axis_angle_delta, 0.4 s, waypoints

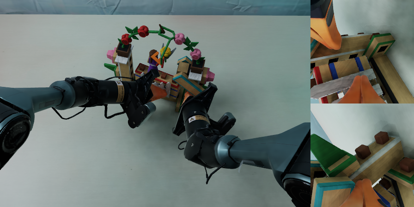R 352 -121 82, 86 -2 -50, -42 52 -75, 0. L 365 -41 78, 28 -81 -51, -17 48 -86, 0. Camera -11 -3 706, 48 -3 -88, -2 -100 2

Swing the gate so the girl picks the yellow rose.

left position: 0.3 -0.2 0.4; rotation: -0.50 -0.77 -0.39 0.5
